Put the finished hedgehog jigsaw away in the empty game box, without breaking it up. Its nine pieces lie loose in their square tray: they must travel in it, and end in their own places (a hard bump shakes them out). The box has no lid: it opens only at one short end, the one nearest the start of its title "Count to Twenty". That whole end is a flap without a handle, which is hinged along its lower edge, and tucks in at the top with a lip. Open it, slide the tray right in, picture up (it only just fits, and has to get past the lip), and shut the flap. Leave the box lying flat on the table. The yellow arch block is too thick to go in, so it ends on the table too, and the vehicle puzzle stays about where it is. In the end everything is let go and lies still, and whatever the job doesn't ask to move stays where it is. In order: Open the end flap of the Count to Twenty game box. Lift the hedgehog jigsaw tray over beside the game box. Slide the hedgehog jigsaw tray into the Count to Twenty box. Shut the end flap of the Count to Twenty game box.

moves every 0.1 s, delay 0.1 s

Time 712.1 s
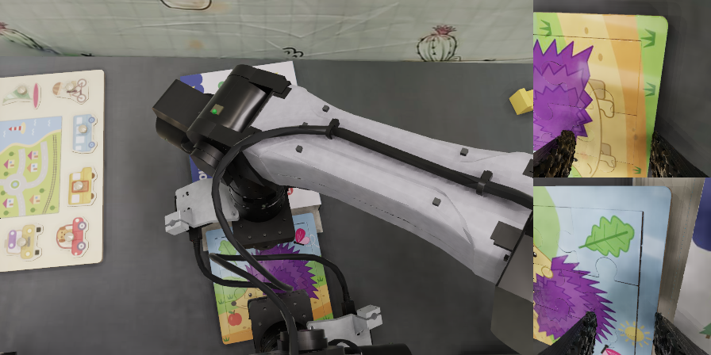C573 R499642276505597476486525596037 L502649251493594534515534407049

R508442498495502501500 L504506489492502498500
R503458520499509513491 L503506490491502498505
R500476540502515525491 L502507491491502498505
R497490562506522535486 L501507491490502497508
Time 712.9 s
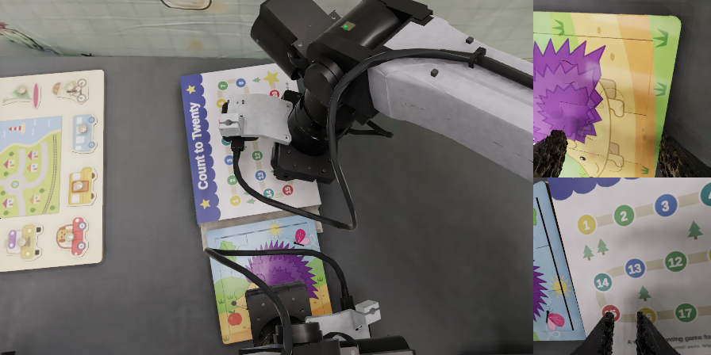C573 R504640299463592489514517598012 L502649252494594533516534407062

R463495589519523549495 L501509488489503497505
R465489581519519544492 L500509488490503498505
R470493570517515538495 L500510487490503498500
R500500500500500500505 L500500500500500500500
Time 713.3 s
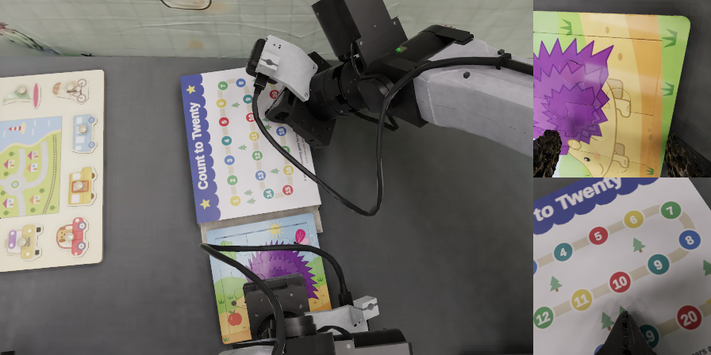C573 R500642317435576511531512594000 L502648253495594533516533407068

R500500500500500500505
R507501492497499495505
R505501495498499497505
R505501496499499497505
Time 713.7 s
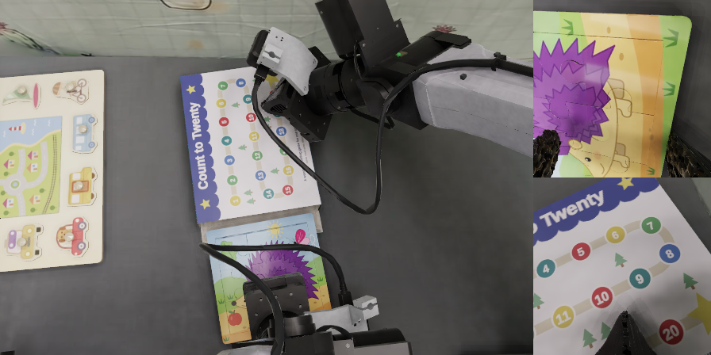C573 R499642319433573513532512594000 L502648253495594533516534407068

R504501496499499497505
R504498498500500498500 L500500498
R504495500502501500500 L500500496
R503492502503502501500 L501500495
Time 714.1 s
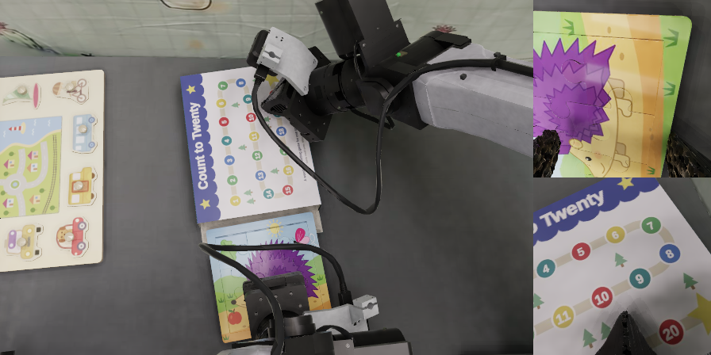C573 R499642319433573513532512594000 L502648253494594534516535408069

R502490504504502502500 L501500494
R501488507505502503500 L501500494
R499486510506502504500 L502500493
R498485512507503505500 L502499493
